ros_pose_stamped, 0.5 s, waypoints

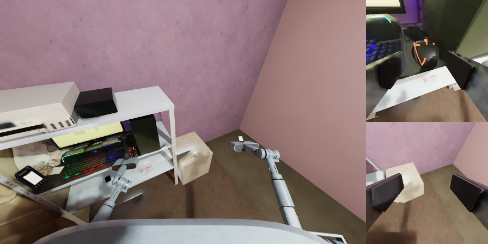R 662 -408 155, 81 0 -59, 2 -100 2, 88. L 618 411 50, 88 13 -46, 15 -99 0, 71. Base. Camera 22 -2 846, 79 0 -61, 0 -100 0
right_pose: {position: {x: 0.6615, y: -0.4083, z: 0.1554}, orientation: {x: 0.890, y: 0.015, z: 0.455, w: 0.006}}
right_gripper: {position: 0.0876}
left_pose: {position: {x: 0.6181, y: 0.4105, z: 0.0497}, orientation: {x: -0.852, y: -0.065, z: -0.519, w: 0.039}}
left_gripper: {position: 0.0713}
base: {forward: 0.0000, left: 0.0000, turn_left: 0.000}

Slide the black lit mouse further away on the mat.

right_pose: {position: {x: 0.6615, y: -0.4081, z: 0.1552}, orientation: {x: 0.891, y: 0.015, z: 0.455, w: 0.005}}
left_pose: {position: {x: 0.6391, y: 0.4122, z: 0.0291}, orientation: {x: -0.849, y: -0.069, z: -0.522, w: 0.040}}
left_gripper: {position: 0.0701}
base: {forward: -0.0001, left: 0.0001, turn_left: 0.000}
